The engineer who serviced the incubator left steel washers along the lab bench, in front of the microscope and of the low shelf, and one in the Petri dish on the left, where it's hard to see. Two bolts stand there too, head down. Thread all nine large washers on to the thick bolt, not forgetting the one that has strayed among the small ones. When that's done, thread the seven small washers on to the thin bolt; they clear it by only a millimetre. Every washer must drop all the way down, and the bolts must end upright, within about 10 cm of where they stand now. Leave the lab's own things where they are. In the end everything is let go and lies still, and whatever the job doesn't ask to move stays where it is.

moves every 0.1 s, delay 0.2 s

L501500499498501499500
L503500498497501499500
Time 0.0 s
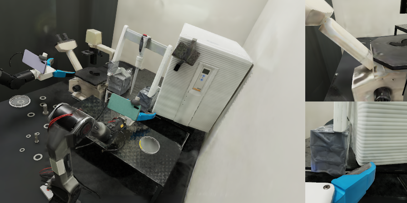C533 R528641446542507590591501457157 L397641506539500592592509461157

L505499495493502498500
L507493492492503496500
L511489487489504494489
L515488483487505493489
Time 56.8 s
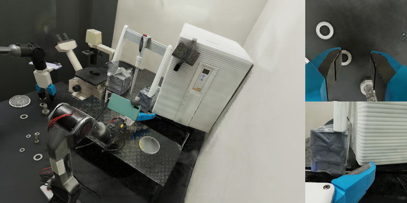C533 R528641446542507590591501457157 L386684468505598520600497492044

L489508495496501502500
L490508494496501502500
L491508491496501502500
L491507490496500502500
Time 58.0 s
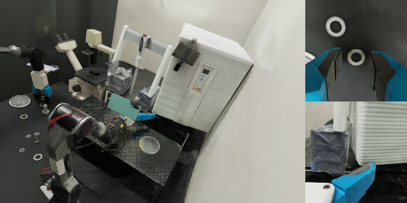C533 R528641446542507590591501457157 L379688468502599514600499492044

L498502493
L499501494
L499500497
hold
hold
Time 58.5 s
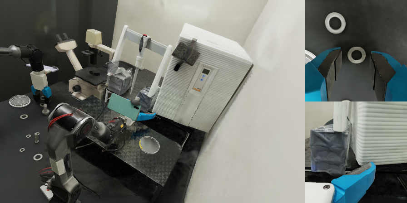C533 R528641446542507590591501457157 L379689466502599512600499491044

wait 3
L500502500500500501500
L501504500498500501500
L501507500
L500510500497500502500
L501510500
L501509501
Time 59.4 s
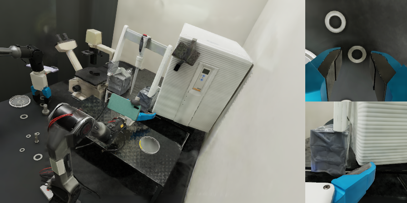C533 R528641446542507590591501457157 L379690466501599511600500491044

L501507502
L501506502
L501506502
L501507502
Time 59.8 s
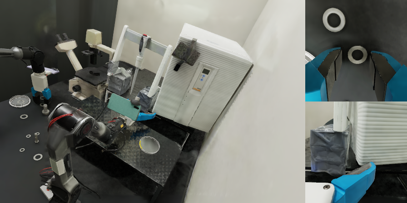C533 R528641446542507590591501457157 L379692465500600509600501491044

L502507503
L502507504
L502506505501500500494
L503506505501500500494
L503505505501500500490
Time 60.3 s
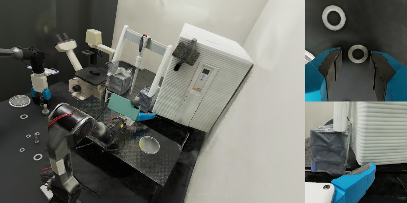C533 R528641446542507590591501457157 L378693464500600508600501491042

L502505505501500500493
L502504504
L502504503
L503503503
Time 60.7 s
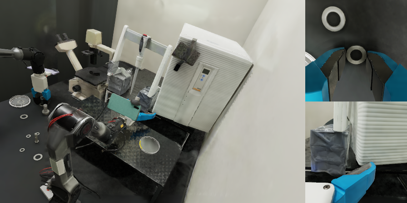C533 R528641446542507590591501457157 L378693465500600509600501491032

L503503502
L503503502501500499494
L503503502501500499494
L502503502500500500495
L502503502501500500505
